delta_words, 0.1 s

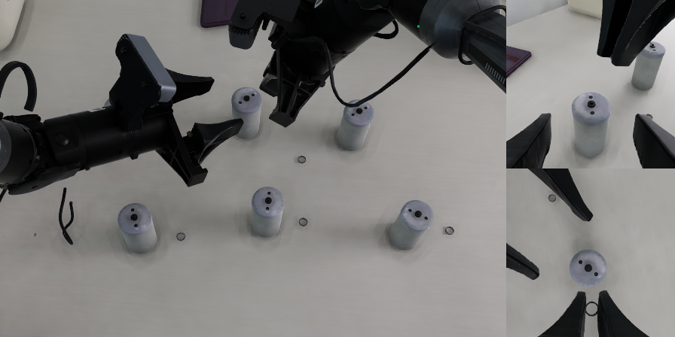R 42 584 416, -40 90 16, 31 -3 95, 11. L -23 616 399, 81 34 48, 51 1 -86, 61. Camera 701, 3 89 46, 100 -3 0

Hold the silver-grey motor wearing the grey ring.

R left 3 down 6 near 2 tipnear 1 tipleft 1 close 2 L down 3 away 1 tipaway 0 open 1
